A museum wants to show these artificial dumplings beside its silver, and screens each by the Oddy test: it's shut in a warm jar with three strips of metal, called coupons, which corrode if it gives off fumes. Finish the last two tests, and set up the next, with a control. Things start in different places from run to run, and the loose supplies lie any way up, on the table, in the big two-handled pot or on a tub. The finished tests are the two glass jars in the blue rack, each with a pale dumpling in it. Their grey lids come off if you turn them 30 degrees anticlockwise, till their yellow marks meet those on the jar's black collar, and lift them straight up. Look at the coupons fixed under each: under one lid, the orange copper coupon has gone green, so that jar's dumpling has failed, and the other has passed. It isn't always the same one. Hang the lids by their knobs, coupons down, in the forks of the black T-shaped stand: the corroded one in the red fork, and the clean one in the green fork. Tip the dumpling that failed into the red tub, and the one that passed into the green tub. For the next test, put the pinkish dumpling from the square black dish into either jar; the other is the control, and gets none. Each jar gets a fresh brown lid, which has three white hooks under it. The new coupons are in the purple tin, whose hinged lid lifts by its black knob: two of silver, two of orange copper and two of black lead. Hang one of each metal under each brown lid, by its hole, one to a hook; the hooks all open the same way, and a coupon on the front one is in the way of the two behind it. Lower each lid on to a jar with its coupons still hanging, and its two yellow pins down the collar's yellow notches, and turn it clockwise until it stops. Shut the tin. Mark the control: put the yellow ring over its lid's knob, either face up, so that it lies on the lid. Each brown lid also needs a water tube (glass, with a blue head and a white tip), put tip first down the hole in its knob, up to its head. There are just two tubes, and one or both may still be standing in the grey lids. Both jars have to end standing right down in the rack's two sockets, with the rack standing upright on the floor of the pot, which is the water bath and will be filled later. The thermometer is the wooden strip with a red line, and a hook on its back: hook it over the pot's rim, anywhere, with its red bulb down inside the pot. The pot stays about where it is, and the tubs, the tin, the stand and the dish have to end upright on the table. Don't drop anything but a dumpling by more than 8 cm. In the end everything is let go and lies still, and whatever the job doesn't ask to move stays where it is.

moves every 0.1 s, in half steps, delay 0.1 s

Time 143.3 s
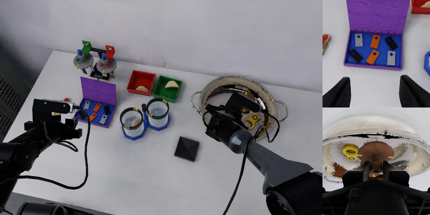C561 R556684347538580545420505559027 L430651328508569572599503486043

R492416483488482513490
R485418477483470518490
R478420472480462523490
R468430466481452527490
R461436463484444528490
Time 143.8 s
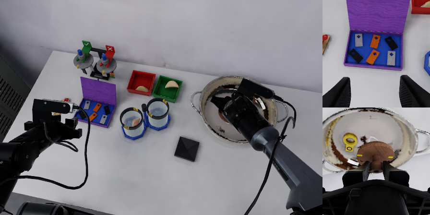C561 R553668343519589541410499543027 L430651328508569572599503486043

R454448459488438529490
R448456458492434530490
R443466455499432533490
R441472454503432534490
R438486452510434537490
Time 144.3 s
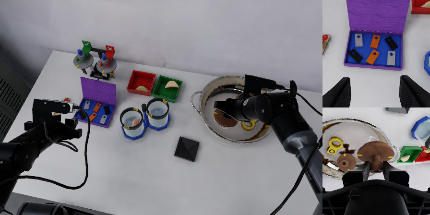C561 R545660335486592536402483506027 L430651328508569572599503486043

R436498448513436540490
R438512450518440543490
R438518452520446545490
R441528455522456546490
R444536459522464546490
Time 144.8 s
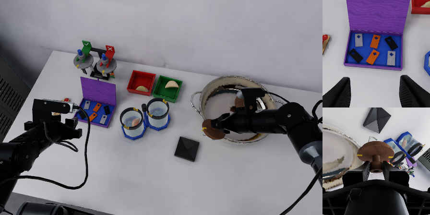C561 R534662325449580531415459466027 L430651328508569572599503486043

R449546464520474543490
R454548467517484539490
R462542474513490530490
R469534478507494523490
R479518486503496516490
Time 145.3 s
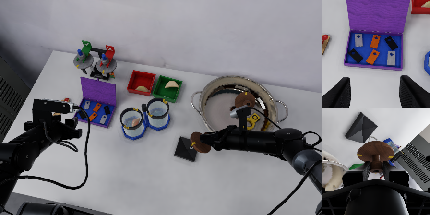C561 R526672317427562529434445449027 L430651328508569572599503486043

R486504491502498510490
R490496494502500508490
R490494494500500508490
R490494492499500506490
R492494493499500506490
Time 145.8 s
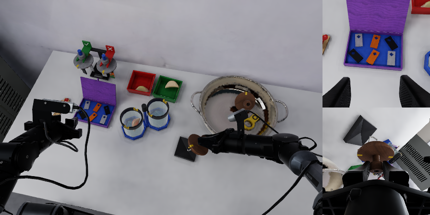C561 R525674317426560530435445448027 L430651328508569572599503486043

R492496493
R495494497
R498496498
hold
hold
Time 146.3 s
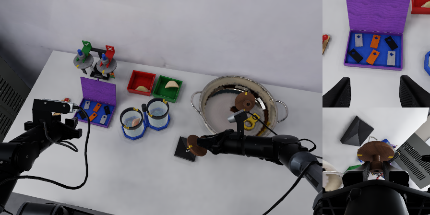C561 R524673316424558529436443448027 L430651328508569572599503486043

hold
L504510509494500499490
L509520521485500499490
L519534539477492499495
L528548553469488497500
